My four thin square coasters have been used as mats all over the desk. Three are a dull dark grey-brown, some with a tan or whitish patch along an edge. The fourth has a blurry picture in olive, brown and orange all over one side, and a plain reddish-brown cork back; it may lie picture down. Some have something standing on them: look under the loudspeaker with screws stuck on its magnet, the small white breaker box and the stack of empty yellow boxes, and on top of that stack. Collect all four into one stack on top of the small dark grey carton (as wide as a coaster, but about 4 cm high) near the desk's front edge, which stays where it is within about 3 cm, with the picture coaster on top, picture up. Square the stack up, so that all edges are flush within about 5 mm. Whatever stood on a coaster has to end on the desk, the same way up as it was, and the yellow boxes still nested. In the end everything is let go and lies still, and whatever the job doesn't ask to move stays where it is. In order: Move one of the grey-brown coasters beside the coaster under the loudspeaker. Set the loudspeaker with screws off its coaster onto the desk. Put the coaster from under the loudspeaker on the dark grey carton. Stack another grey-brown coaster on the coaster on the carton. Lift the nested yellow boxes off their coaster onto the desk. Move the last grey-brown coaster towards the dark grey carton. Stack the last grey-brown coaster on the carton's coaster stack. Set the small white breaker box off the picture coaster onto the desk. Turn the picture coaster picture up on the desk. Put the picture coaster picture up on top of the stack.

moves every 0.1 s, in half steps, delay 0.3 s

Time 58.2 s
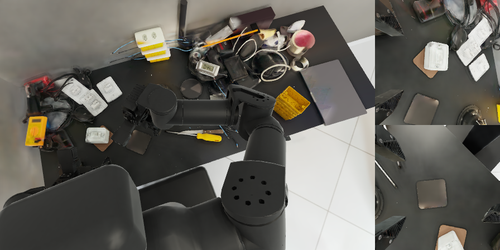C575 R455699299487598486413496549105e548632288 L410703270496585553600502504105e387647165

R586454590468542528500 L594522552484552501500
R585456586468540526500 L575532549487532504500
R581460581470536525500 L566542541489512505500e527504588
R563472561478528519500 L543548519489504505500e506496557
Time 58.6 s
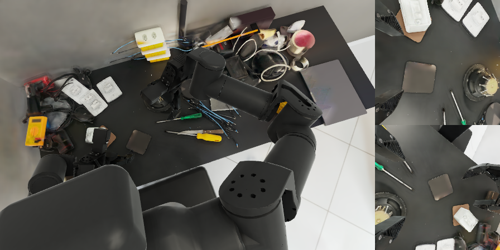C575 R470688315460587470431493572105e566625283 L432707281512590542596500472105e388655192

R546484543484520511500 L515546508491502505500
R521492517491508507500 L501528504495500504500
R508500506 L501508502
hold
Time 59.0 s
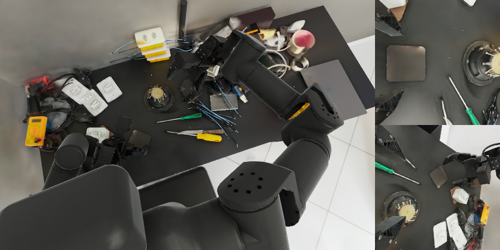C575 R483680329440572466450499587105e573622279 L443716287513593533593500463105e392656209

hold
hold
hold
L504516505
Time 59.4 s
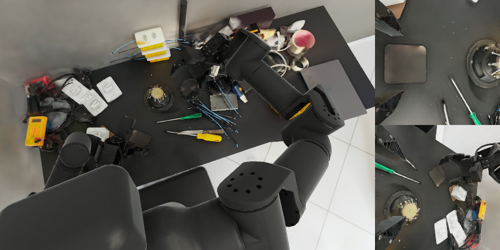C575 R485679330438570466452500588105e573622279 L443718287512594532593500464105e392656211

L507532510
L507534509
L504530507e471482523
L504524507e469480523
L496522507
L501512504
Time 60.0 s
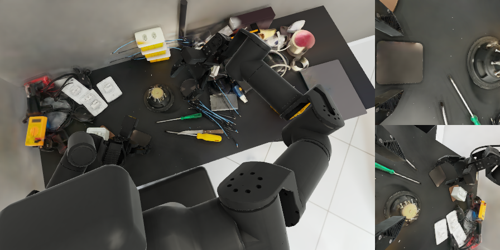C575 R485679330438570466452500588105e573622279 L445723289513594532593500464105e391655212

L500504500
hold
hold
hold
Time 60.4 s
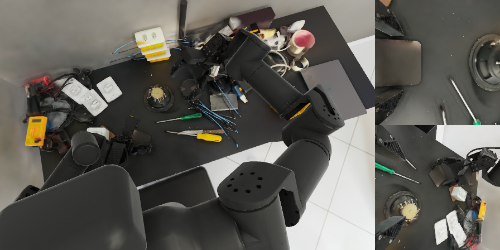C575 R485679330438570466452500588105e573622279 L445727290512594532593500463105e388653215

L500496500499500498491
L499494498499500498491
L497492497500500500486
L496494495500502500489e483490507
L500494494500502500487e479488508
L500496494498502501490
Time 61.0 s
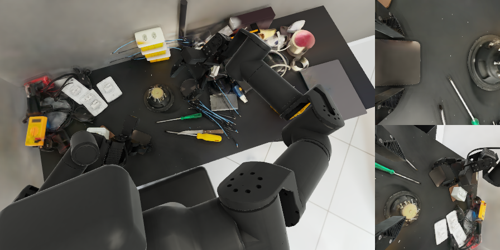C575 R485679330438570466452500588105e573622279 L445726291513594532593500464099e387653215

L502498493498500501488
L500498494500500500491
L501498496500500500492
L499500498500500500492e491494505
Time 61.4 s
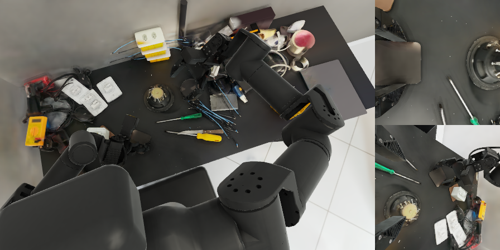C575 R485679330438570466452500588105e573622279 L444724290513594532593500463087e385651216

Le491494505
L496500499
hold
hold
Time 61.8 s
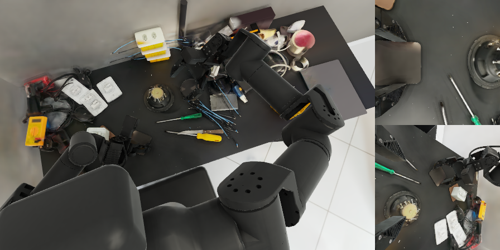C575 R485679330438570466452500588105e573622279 L445724289513594532593500463087e384651216

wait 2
L500474500
L500450500
L500420508
L502402508
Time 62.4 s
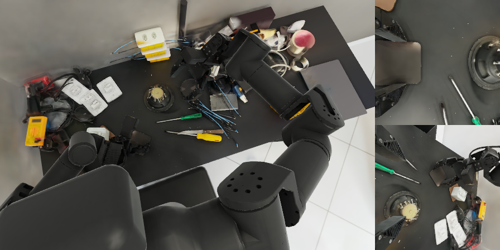C575 R485679330438570466452500588105e573622279 L444724289512594531593500463087e384651216

L501416510e472472533
L500440508e462464534
L493472504
L501492502
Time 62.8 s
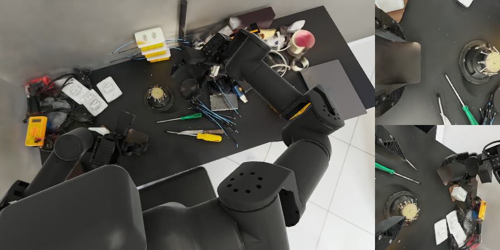C575 R485679330438570466452500588105e573622279 L445708288513594531593499463087e383649219

hold
hold
hold
L502498501e502502499
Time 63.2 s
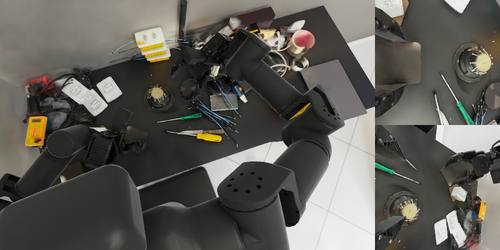C575 R485679330438570466452500588105e573622279 L444703289513594532593500463087e379646222

L504496501501498496490e504506491
L508492500501494489490e508514477
L504488499502488485490e512522461
L499486498503484480490e516526447
L490488495503480480490e519528436
L474490491503476482490e523528427
